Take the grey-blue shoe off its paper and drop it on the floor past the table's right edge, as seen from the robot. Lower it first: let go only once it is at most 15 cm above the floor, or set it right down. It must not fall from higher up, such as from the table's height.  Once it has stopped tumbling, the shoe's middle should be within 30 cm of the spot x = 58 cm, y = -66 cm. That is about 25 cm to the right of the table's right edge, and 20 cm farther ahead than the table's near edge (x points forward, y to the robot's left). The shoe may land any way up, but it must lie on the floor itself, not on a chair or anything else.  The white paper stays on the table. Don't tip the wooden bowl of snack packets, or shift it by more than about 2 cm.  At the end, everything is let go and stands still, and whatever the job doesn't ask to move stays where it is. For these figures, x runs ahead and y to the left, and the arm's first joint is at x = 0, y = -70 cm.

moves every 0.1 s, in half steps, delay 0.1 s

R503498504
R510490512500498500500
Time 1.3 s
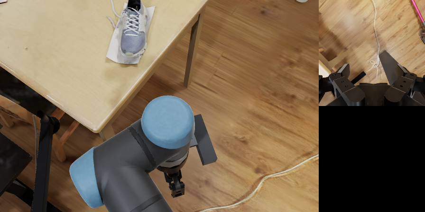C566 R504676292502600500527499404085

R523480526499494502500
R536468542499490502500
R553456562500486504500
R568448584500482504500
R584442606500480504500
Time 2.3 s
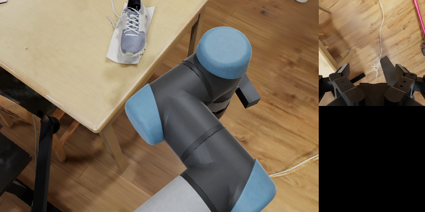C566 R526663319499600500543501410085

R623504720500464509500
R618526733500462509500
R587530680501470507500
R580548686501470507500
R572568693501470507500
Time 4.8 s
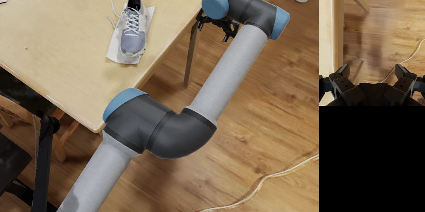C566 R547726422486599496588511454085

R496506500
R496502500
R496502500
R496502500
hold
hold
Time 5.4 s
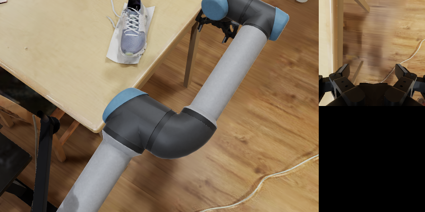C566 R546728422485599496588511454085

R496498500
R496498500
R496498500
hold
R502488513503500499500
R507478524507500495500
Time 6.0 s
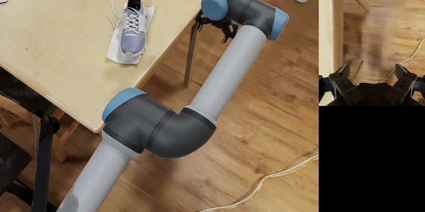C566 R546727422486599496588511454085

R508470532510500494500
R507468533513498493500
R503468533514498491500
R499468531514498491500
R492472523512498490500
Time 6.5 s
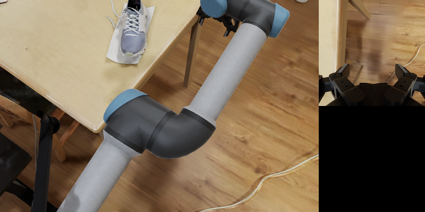C566 R548722426490599502589510455085

R485474515512498490500
R485484508508498493500
R487492500506498497500
R489500499
R492506498
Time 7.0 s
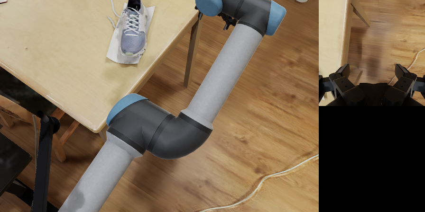C566 R546718428494599508590509457085

R494508499
R496508500
R496508498
R498508499
R498508499
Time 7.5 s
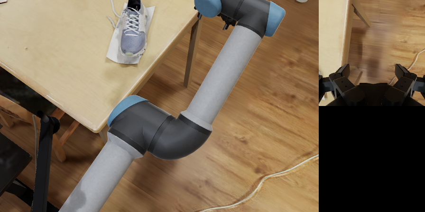C566 R546718428494599508590509457085

R498508499
R498508499
R498508499
R498508499
R498508499
R498508499
R497506501
R497504501
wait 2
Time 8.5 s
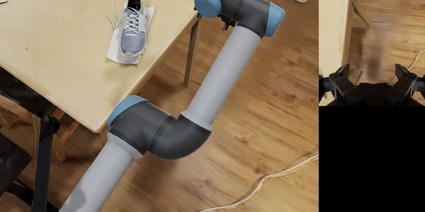C566 R546718428493599508590510457085

R458504519501494498500
R355510559504480497500
R217516596510462494500
R237514589509464496500
R291510565506472497500
R227514561509464496500
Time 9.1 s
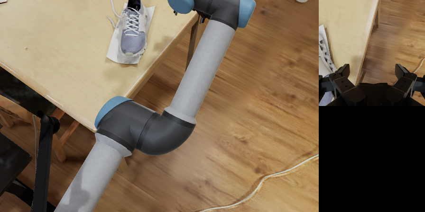C566 R518720438494599510595509469085

R291510543506474497500
R224514541509464496500
R285510528508472498500
R297510519508474498500
R361508510505482498500
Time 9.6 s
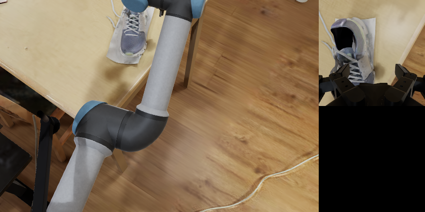C566 R484722445494599513598508485085

R410504504504490497500
R449502502503494499500
R475500500
R488500501
R496500500
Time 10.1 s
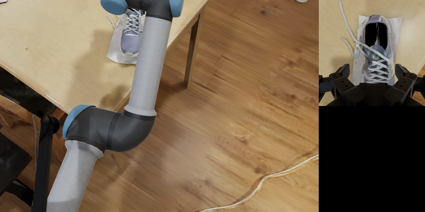C566 R473722445493599515599508490085

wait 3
R505510503
R510520503
R516530504500498500500
R522536505
R524538506
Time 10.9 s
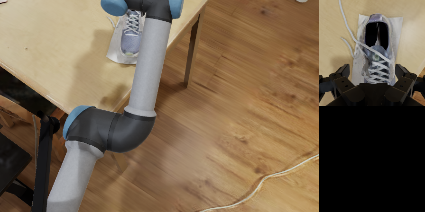C566 R473725445493599515599508490085

R520540504
R516542504
R512544504
R508546502
R506548501
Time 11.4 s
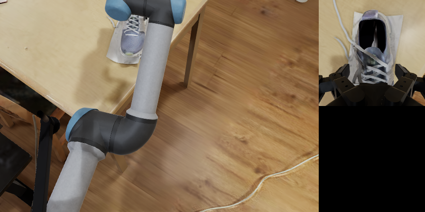C566 R475731446493599514599508491085

R506544501
R506536501
R506530501
R506520501500500500460
R506512501500500500460
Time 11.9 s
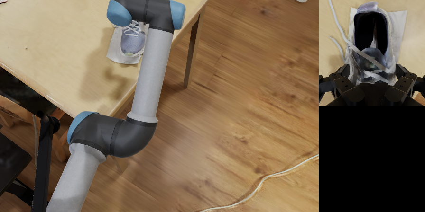C566 R475737446493599514599508491085

R506506501500500500460
R506502501
R504502500500500500460
R504502500500500500460
R504502500500500500460
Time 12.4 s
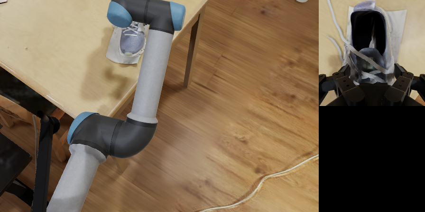C566 R475738446493599514599508491078

R504502500
R504502500
R504502500
R504502500
R504502500
R504502500
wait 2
R503492499
R503482499
R510444494
R519406490
R517410489
R514426491
R509448496
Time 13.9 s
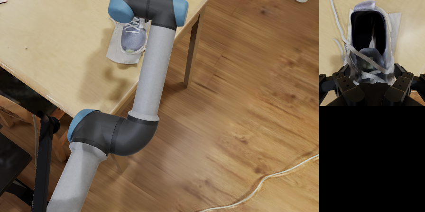C566 R477730445493599514599508491078

R504466497
R503476499
R500482500
R500484500
R500484500
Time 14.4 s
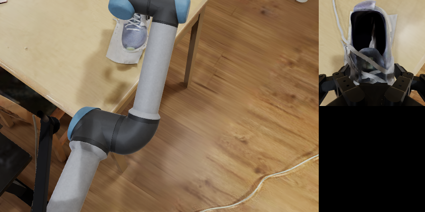C566 R478728445493599514599508491078

R500486500
R500488500
R500492500
hold
hold
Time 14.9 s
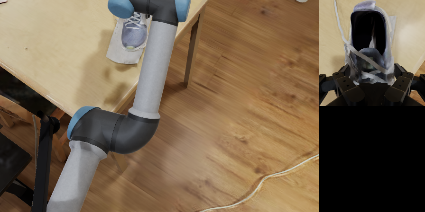C566 R478726445493599514599508491078

hold
R500504500
R500504500
R500504500
R500504500
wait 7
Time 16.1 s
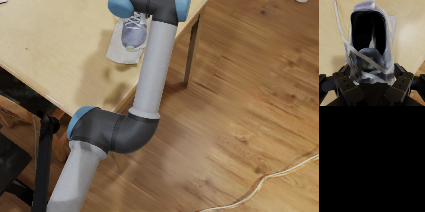C566 R478726445493599514599508491078

hold
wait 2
R548498496500506500490
R666498478500522500490
R815498441500540500490
R790500444500538500490
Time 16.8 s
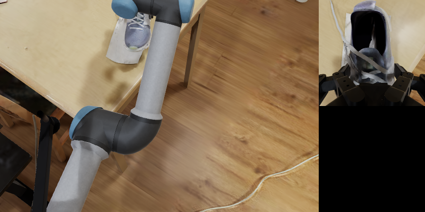C566 R489726443494599515599508486078

R730500451500530500490
R789500418500538500490
R719500433500528500490
R781498398500538500490
R716500418500530500490
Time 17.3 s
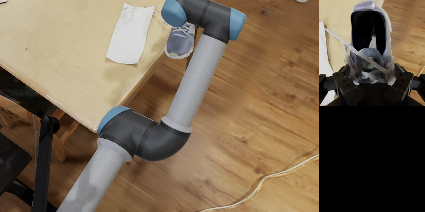C566 R530726433497599516594508468078

R701500417500528500490
R637500439500518500490
R587500460500512500490
R549500476500506500490
R524500488
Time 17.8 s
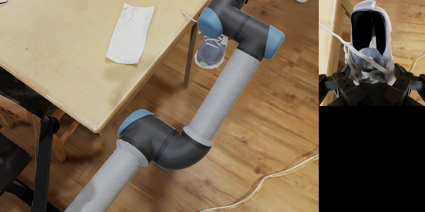C566 R554726424499599516590508457078

R510500494
R504500497
hold
hold
R504510502
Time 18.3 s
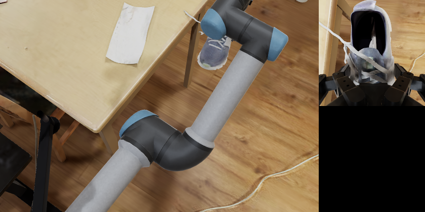C566 R555726423499599516590508457078

R512540507
R524588515
R539650521500502500490
R550716525
R558780524500504500490
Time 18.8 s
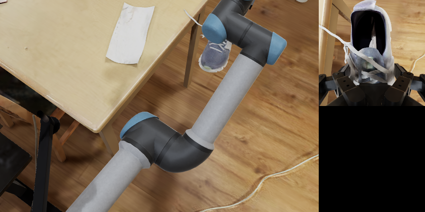C566 R559738425499599516590508456078

R546734516
R544774507500504500490
R530706500
R528760490499504502490
R520702488
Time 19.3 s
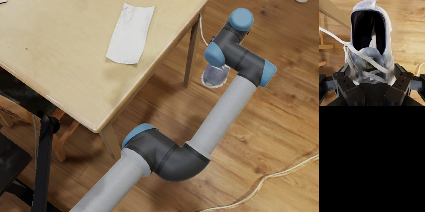C566 R566775427500599516589508455078

R517770473499504502490
R510710476
R504778454500504500490
R498716461
R488782437500504500490
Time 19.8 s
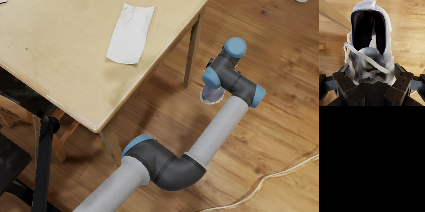C566 R568811423500599516588508453078

R487718448
R473778420500504500490
R476714435
R458768405499504502490
R466706423
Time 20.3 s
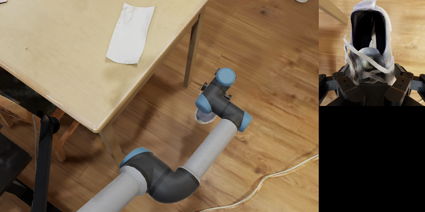C566 R565848414500599517587508452078

R447752392499504502490
R455692415
R436730386500504500490
R448674411
R430706385
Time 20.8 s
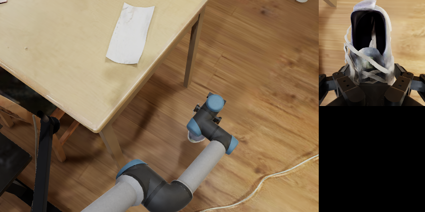C566 R558881399500599516586508450078

R415720366500504500490
R428678389
R420678378
R418662381497504501490
R422644388
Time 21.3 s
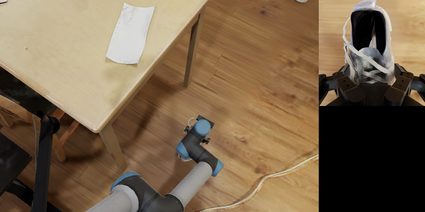C566 R547909382501599517585508449078

R435614409
R454578437
R473546461
R486526479
R492514489
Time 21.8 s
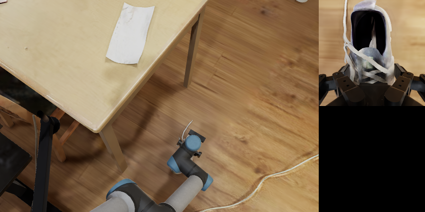C566 R539922372501599516585508448078

R497508494
R497504496
hold
hold
R498502499500500500514
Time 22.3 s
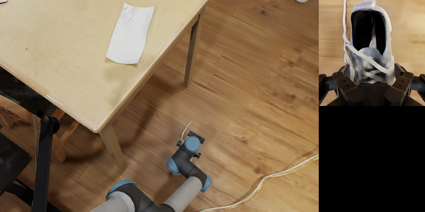C566 R539923371500599516585508448078

R500500500500500500507
R500500500500500500507
R500500500500500500507
R500500500500500500507
hold
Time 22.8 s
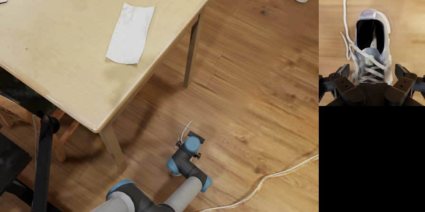C566 R539923371501599516585508448085

hold
hold
hold
hold
hold
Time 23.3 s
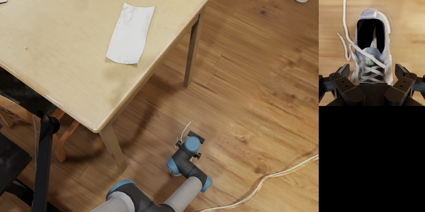C566 R539923371501599516585508448085

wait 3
R516470517
R533440536
R549402553
R559374563
R562352567
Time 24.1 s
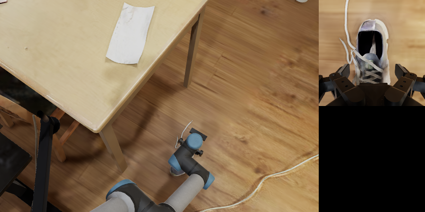C566 R542917374500599516585508448085

R560338566
R544372549
R530410532
R516448517
R509474509
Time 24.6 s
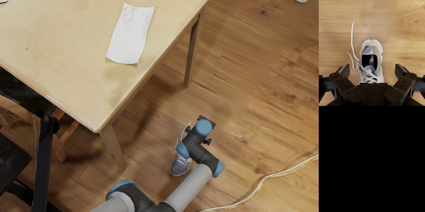C566 R550897383500599515585508448085

R504486505
R503492504
R503494504
R503496504
R501496503
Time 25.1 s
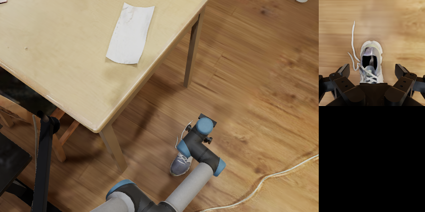C566 R550895383500599515585508448085

R501496503
R501496503
R503496504
R502498501
R502498501
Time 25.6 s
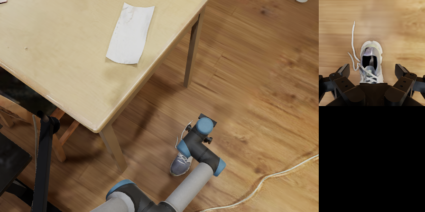C566 R550895384500599515585508448085

hold
hold
hold
hold
hold
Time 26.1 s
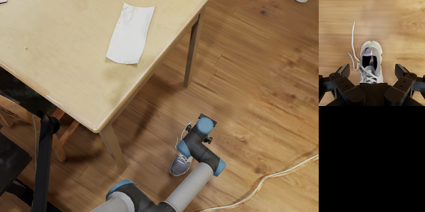C566 R551895384500599515585508448085

done
